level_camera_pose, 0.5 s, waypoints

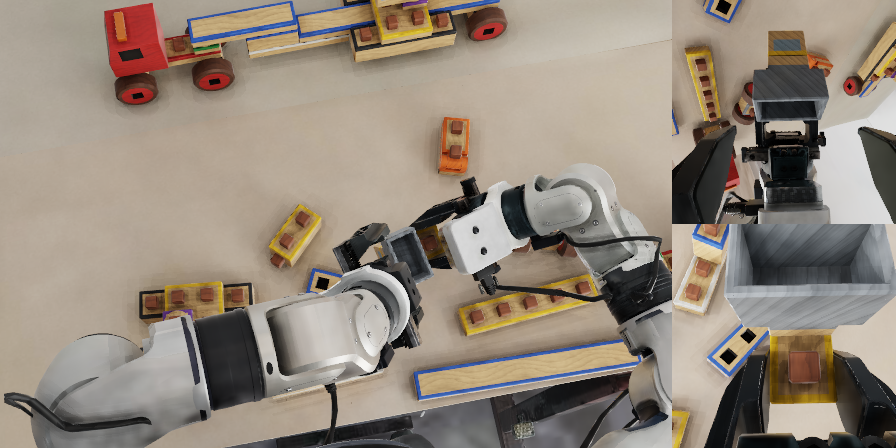R 87 800 243, -75 66 -6, -39 -37 84, 31. L 55 717 194, 27 81 51, -38 -40 83, 70. Camera 929, 0 95 32, 100 0 0
R522700311425566494461463584031 L514679299527581551462460583070

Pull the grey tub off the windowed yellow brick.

R522700311425566494461463585000 L515682300528582550461462584070
